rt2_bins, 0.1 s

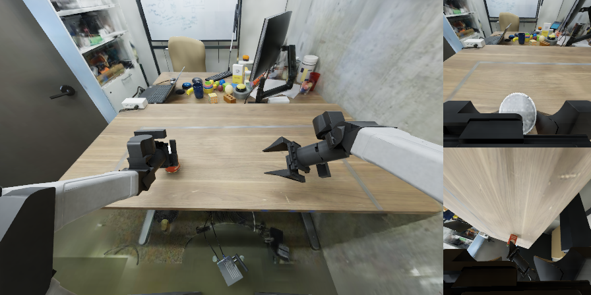R 385 -115 165, 27 62 -74, -95 4 -31, 74. L 480 256 71, 90 2 -44, 3 -100 1, 64. Camera 85 24 544, 69 2 -72, 1 -100 -1

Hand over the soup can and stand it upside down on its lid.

0 128 128 128 128 128 128 1 128 128 129 128 127 128 171
